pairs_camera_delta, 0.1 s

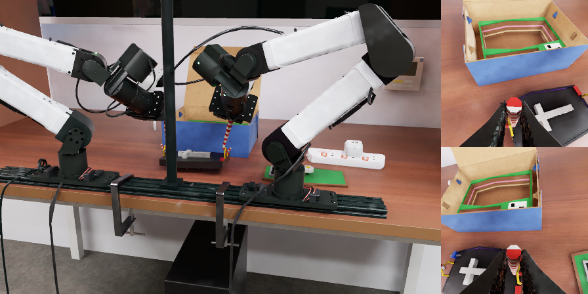R 29 -79 959, 0 25 97, 96 28 -7, 11. L -148 -81 1002, 47 31 83, 85 8 -51, 12. Camera 367, 1 -95 -31

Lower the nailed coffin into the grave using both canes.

R: position x=+2 y=-13 z=+0 rotation rx=+2.0 ry=+0.8 rz=+0.8 grip=-11 | L: position x=+3 y=-20 z=-2 rotation rx=+1.5 ry=-0.4 rz=-2.3 grip=-12
